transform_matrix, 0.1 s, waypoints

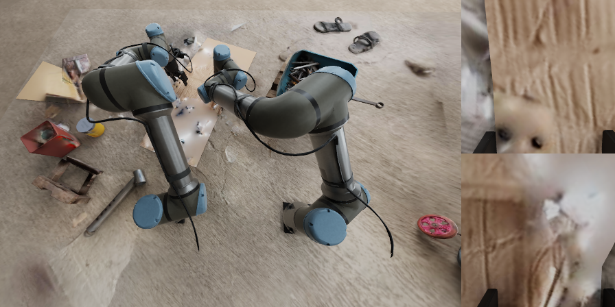R 669 130 5, 2 9 -100, -26 -96 -9, 88. L 779 413 4, -4 -8 -100, -39 -92 9, 88. Camera 70 -1 764, 30 5 -95, 8 -100 -3
right matrix: 0.965 -0.262 0.024 0.669 -0.263 -0.960 0.091 0.130 -0.001 -0.094 -0.996 0.005; gripper: 0.088
left matrix: 0.920 -0.389 -0.043 0.779 -0.391 -0.916 -0.083 0.413 -0.007 0.093 -0.996 0.004; gripper: 0.088

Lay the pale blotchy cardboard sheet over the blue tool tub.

right matrix: 0.965 -0.263 0.022 0.669 -0.264 -0.960 0.093 0.129 -0.003 -0.095 -0.995 0.005
left matrix: 0.917 -0.396 -0.036 0.777 -0.398 -0.914 -0.076 0.408 -0.003 0.084 -0.996 0.006
